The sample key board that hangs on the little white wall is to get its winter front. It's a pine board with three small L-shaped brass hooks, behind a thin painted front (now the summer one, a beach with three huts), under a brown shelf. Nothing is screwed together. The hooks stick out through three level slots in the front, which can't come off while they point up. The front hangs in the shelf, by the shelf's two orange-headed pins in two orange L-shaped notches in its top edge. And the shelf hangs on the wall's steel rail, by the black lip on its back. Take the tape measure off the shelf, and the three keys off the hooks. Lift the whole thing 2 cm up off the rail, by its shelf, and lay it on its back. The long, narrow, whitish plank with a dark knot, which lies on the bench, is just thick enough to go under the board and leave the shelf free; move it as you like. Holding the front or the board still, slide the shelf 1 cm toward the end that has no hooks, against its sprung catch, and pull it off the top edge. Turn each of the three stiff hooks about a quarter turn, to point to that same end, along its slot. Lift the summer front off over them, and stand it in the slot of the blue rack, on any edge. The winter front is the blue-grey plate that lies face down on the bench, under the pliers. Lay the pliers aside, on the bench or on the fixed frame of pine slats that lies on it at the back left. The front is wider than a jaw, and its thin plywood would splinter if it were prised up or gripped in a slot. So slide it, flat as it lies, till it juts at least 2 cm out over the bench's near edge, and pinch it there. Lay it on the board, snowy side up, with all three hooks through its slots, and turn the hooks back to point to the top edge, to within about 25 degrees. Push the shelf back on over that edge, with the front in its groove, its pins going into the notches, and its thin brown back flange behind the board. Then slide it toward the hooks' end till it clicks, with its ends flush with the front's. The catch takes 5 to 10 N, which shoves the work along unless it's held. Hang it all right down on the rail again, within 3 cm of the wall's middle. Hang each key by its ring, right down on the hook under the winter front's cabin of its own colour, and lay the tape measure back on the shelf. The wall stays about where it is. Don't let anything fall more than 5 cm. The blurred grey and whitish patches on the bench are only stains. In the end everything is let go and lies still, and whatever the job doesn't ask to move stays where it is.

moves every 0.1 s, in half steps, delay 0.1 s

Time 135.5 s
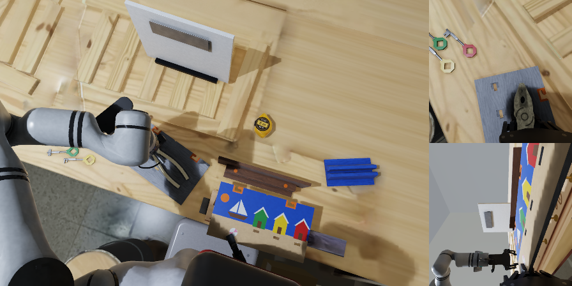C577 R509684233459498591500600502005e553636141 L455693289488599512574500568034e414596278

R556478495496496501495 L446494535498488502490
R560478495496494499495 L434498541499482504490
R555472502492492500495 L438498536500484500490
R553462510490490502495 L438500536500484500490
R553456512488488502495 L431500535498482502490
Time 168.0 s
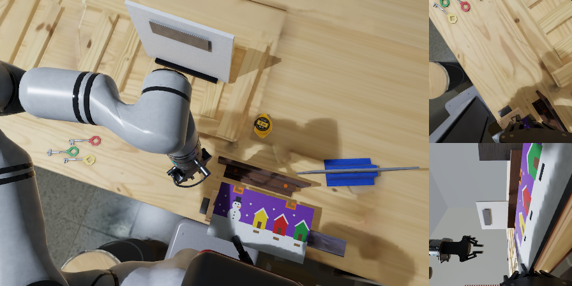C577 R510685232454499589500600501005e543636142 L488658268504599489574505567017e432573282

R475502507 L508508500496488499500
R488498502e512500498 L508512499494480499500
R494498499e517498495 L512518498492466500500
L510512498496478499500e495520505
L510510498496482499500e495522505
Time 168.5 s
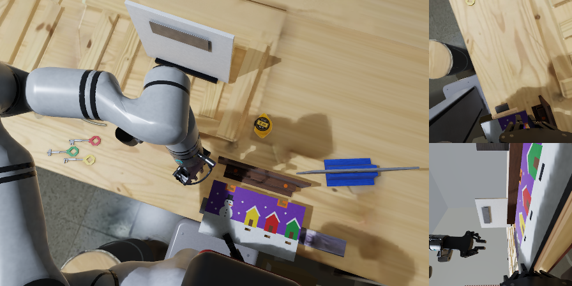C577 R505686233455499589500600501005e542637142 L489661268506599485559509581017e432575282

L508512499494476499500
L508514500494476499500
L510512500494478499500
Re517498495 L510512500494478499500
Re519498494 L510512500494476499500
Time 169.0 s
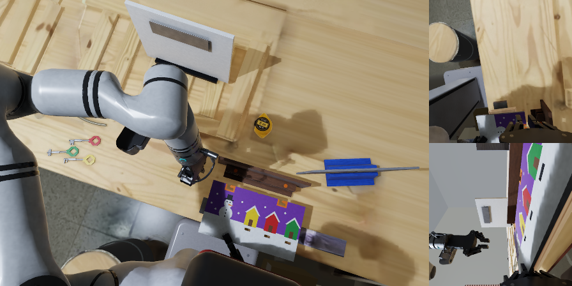C577 R505685233454499589500600501005e542637142 L489664268508598482541513590017e431578283

L510510498496482499500
L508504499498492498500
L506500499
L506500499
L506500499
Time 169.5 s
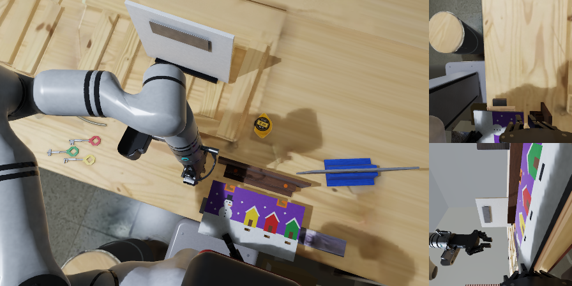C577 R505685233454499589500600501005e544637142 L490666268509598480532516593017e431580283

L506500499
L506498499
L506498501
L504500501
L504500499
L504500499
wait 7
R500502500 L526506485
R500504500 L549514468
R500504502 L561516458498504500500
L538510474
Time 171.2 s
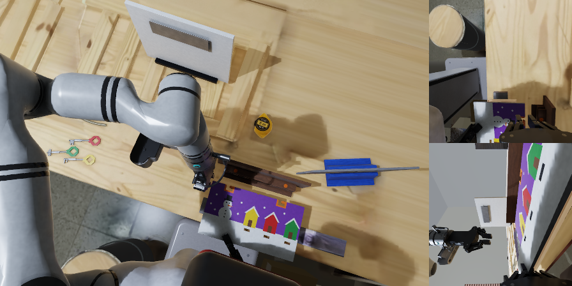C577 R505686233454499589500600501005e545637142 L497668264510597480531516594017e436581284

R502500502 L538512473
R502502502e517506503 L549516466
R500504502500498502495e519508505 L561518456
R500504500 L538512473e544520498
R502506500 L536512473e544522496
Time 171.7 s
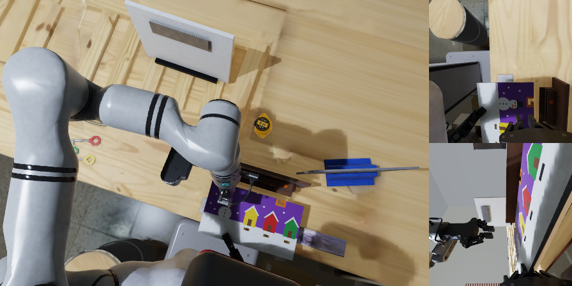C577 R505687233453499588499600501005e547639143 L509671256510597479532517593017e450584284

R500508500 L546516465
R500508502 L557518455498504502500
R501502504 L535512471
R503504504 L535512469
R502506502 L546516463
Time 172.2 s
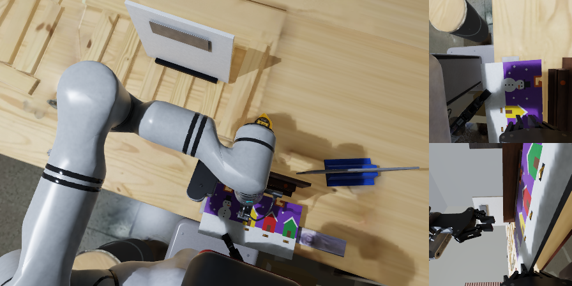C577 R505689233453499588499600501005e547640145 L519675248509597479532518593017e463588282

R500508502e512510510 L554518453
R501504504e514508508 L533512469
R502506502 L533512469502502500500
R502510500 L546518463
R500508500 L550518454e553524468
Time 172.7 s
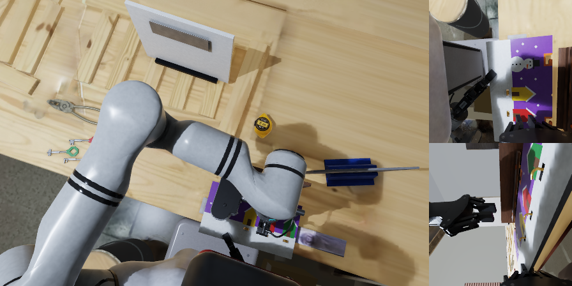C577 R505691233453499588499600501005e549641146 L531678240509597479532517593017e475590277

R501504504 L531514468e534520477
R501504504 L523512473502500500500
L526510477
L524510475
Re513502502 L519508480
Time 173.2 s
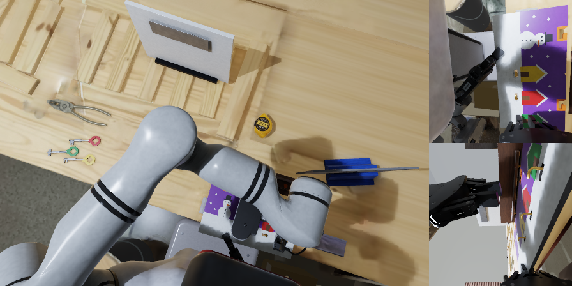C577 R505692233453498588499600502005e549643148 L539682232509598480532516593017e484593270

Re515502501 L515506485
R502504498 L514504487
R502504498 L510504490
L510504490
L510502490
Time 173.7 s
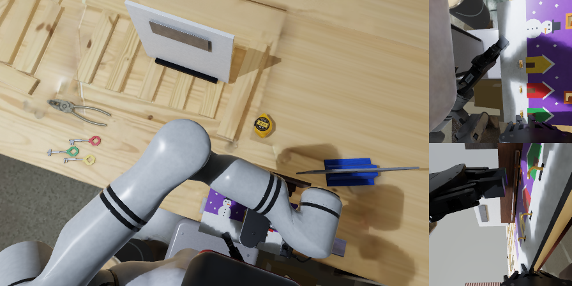C577 R505692233453498588499600502005e551643148 L543683229509598480532516593017e488594267

L510502490
L506502491500500498500
L503502493
hold
hold
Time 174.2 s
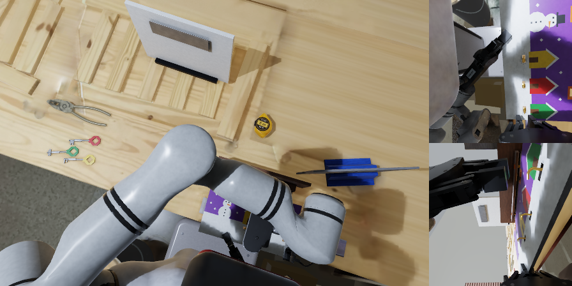C577 R505692233453498588499600502005e551643148 L545684227510597480532516593017e489595265

hold
L500510502
L502520502502500500500
L504524501502498500500
L504524499
L504526499502498500500
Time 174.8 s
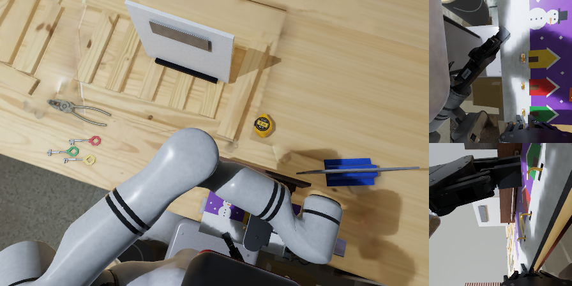C577 R505692233453498588499600502005e551643148 L545687228511598481531515594017e490597265

L504526499
L502514500500498500483
L500504500500498500483e504494497
L500500498500500500492e504490497
hold
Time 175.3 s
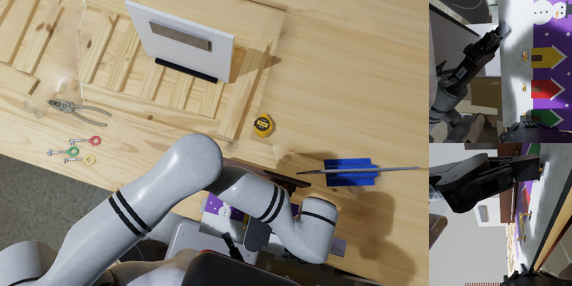C577 R505692233453498588499600502005e551643148 L546691227511598482530514594003e490598264

hold
hold
L500500502507544493498
L500500502511586484498
L500500502511598482498
L500500502511598484498
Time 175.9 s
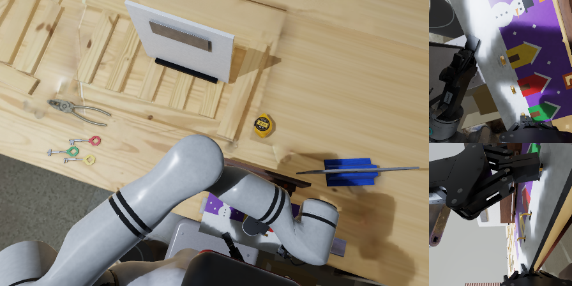C577 R505692233453498588499600501005e551643148 L546691227511598482568506573003e490598264

L501500504513596483498
L501500504513596481498
L501500504511598482498
L503500504511598482498
L503500504508552488514
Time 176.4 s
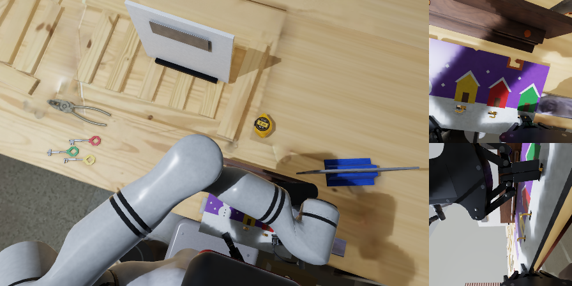C577 R505692233453498588499600501005e551643148 L545691227510598482598487487003e490599264

L505500505503510495514
L503500504500500498511
hold
hold
hold
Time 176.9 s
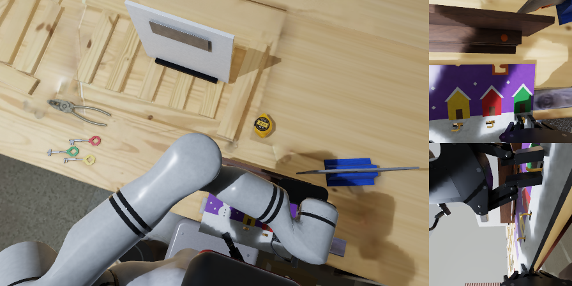C577 R505692233453498588499600501005e551643148 L546691227511598482595484474015e490599264

hold
L499484504
L495466507
L480474510503500507500
L466490513505500513500
L465498509505500513500
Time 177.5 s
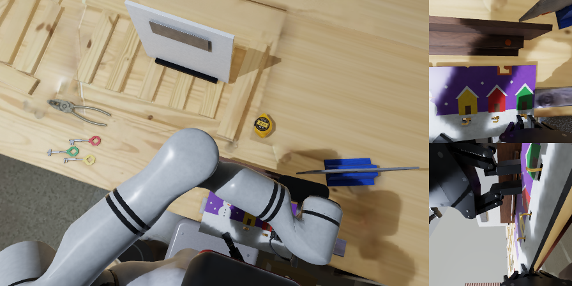C577 R505692233453498588499600501005e551643148 L543687229508598483596488473015e490596265

L481498506503500507500
L484500503501500506500
L482500503501500506500
L481500506501500506500
L484498503501500506500
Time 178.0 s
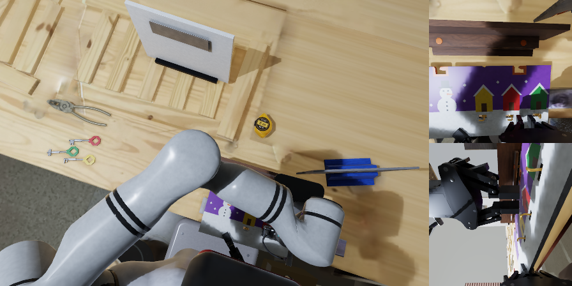C577 R505692233453498588499600501005e551643148 L537687231501599486596496473015e490595264

L486498503
L488498502501500504500
L488500502501498504500e504486497
L488500502501500504500e505484495
L496496501503456507500
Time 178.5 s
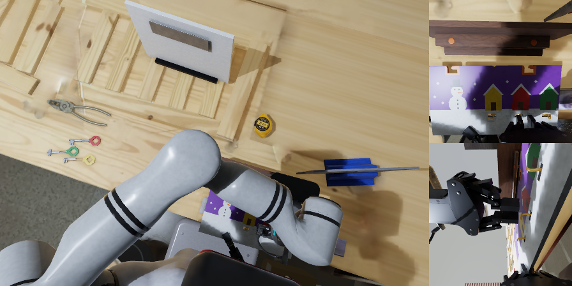C577 R505692233453498588499600501005e551643148 L533687232496599487596500473015e490594265

L500498500504412511500
L502498498505402513500
L502498498505402513500
L504498497504402511500e498508500
L504498499504400511500e497510505
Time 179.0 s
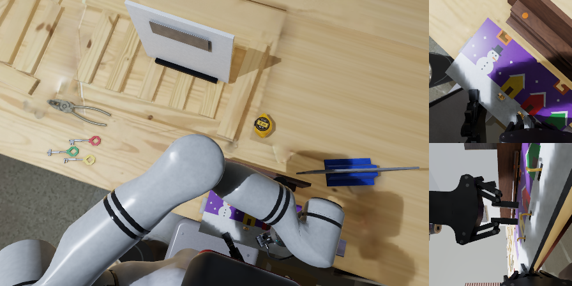C577 R505692233453498588499600501005e551643148 L533687232495599488585510552015e491591264

L500502498502400512500
L499502496504402511500
L500500498501446508500
L502498498500490502500
hold
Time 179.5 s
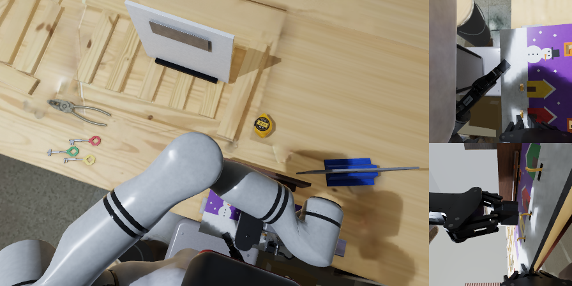C577 R505692233453498588499600501005e551643148 L533687232496599487528513595015e490592264

hold
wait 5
L500508498
L499516496
L500522498
L502522498
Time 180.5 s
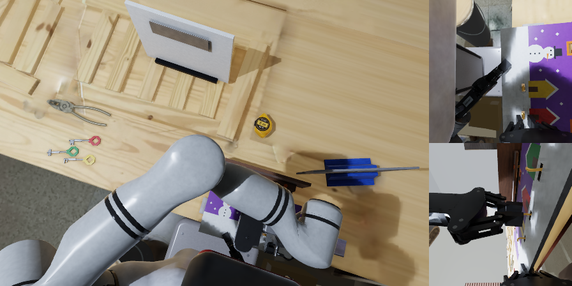C577 R505692233453498588499600501005e551643148 L532689231495599488528513595015e491593264

L500514500500500500485
L500504502500500500485
L501500504500500500493
hold
hold
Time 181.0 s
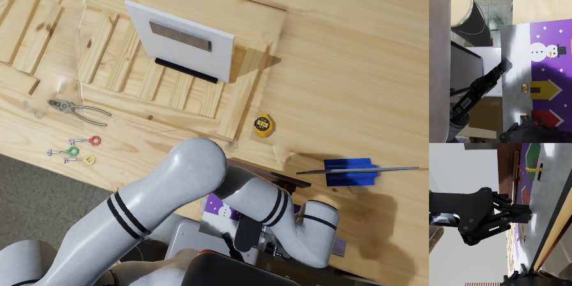C577 R505692233453498588499600501005e551643148 L532691231495599487529513595003e491594263

hold
L500500502497542494498
L500500502496588489498
L500500502495600487498
L502502502495598487498
L502502502495598487498
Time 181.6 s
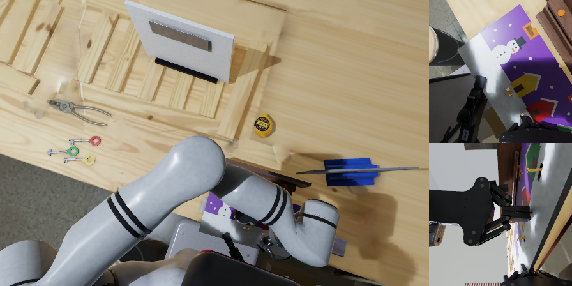C577 R505692233453498588499600501005e551643148 L532691231495599487579512559003e491595264

L502502502497598484498
L503502504497598484498
L503500504495600487498
L503500504499556492514
L503500504500510498514
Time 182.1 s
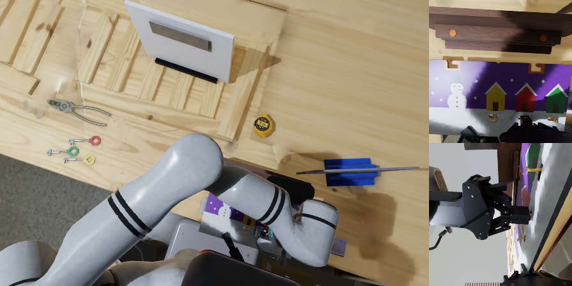C577 R505692233453498588499600501005e551643148 L532691231495599487597501475003e490597264

L502500502500500500512
hold
hold
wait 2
L502484502
L503466504
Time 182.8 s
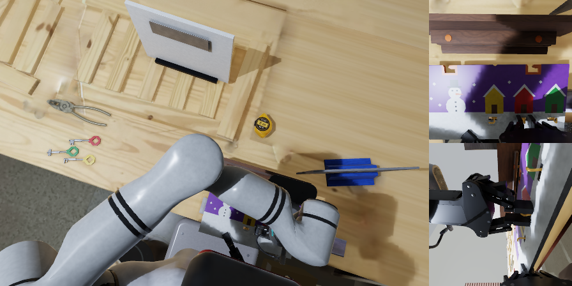C577 R505692233453498588499600501005e551643148 L532691231495599487596501473016e490597264

L482476514
L465492517
L463500519
L482500512
L486500511
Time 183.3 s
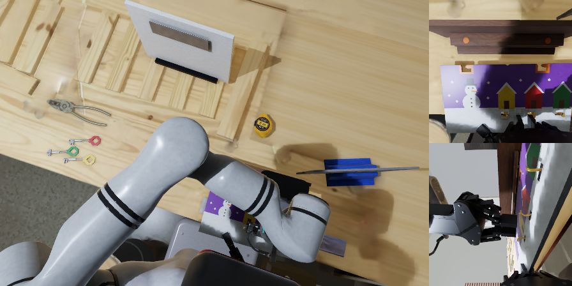C577 R505692233453498588499600501005e551643148 L527687233495599487596501473016e486594269

L483500509
L484500511
L487500509
L487500509
L489500508
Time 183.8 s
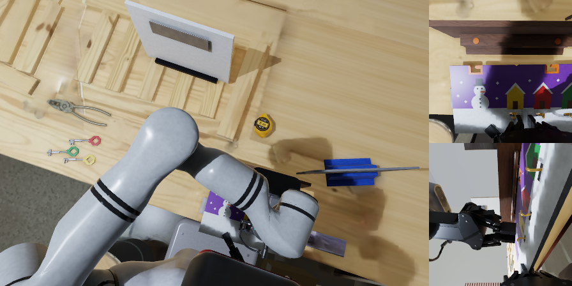C577 R505692233453498588499600501005e551643148 L523687234495599487596501473016e483594271

L489500508
L489500508
L493500507
L499500504503454504500
L500502502506410509500
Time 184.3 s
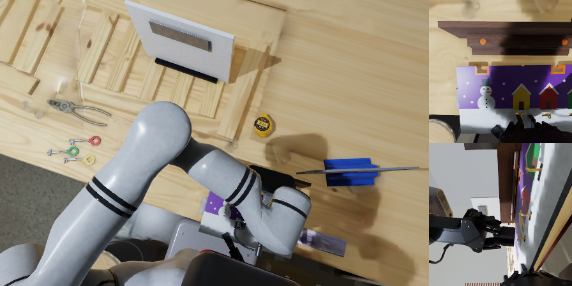C577 R505692233453498588499600501005e551643148 L520687235495599487598502480016e481594273

L499500504505402513500e496516503
L501500504505402513500e496520503
L498502500505400513500
L500502500505402513500
L500500502504402511500
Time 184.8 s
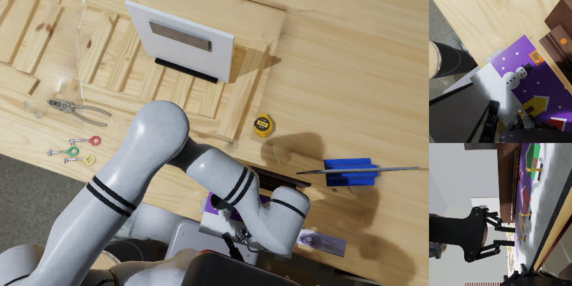C577 R505692233453498588499600501005e551643148 L520687235495599487573512567016e480596273

L500500502504400511500
L500500502503446507500e498514500
L500500502500490502500e498516500
hold
hold
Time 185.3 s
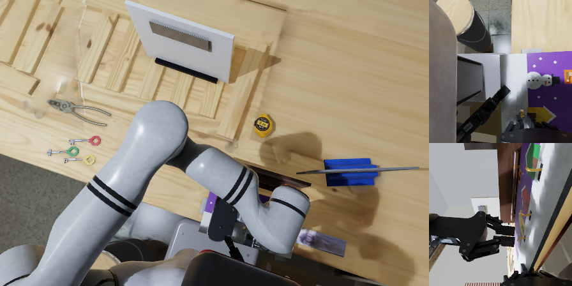C577 R505692233453498588499600501005e551643148 L520687236495599487528514595016e480597273

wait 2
L500506500
L500512500
L500514498
L500514498
L500514498
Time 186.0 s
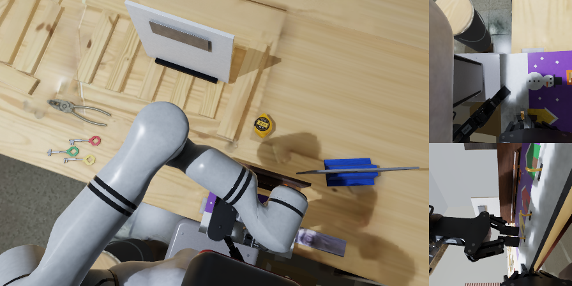C577 R505692233453498588499600501005e551643148 L520689236496599487528514595016e480598273

L500514498
L502510498
L502504498500500500484
L500502498502500500484
L500502500502500500492
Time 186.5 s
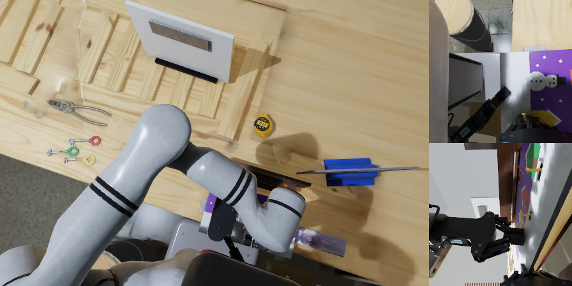C577 R505692233453498588499600501005e551643148 L520691235496599487528514595006e480599273

hold
hold
hold
L500500502499546494498
L500500502496590489498
L500500502495598487498
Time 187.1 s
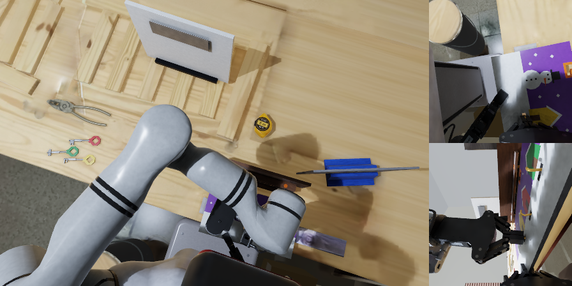C577 R505692233453498588499600501005e551643148 L520691235496599487551513585003e480599273

L500500502495596487498
L501502504497598486498
L501502504497598486498e498518498
L503500504497600486498e498520498
L503500504495598487498
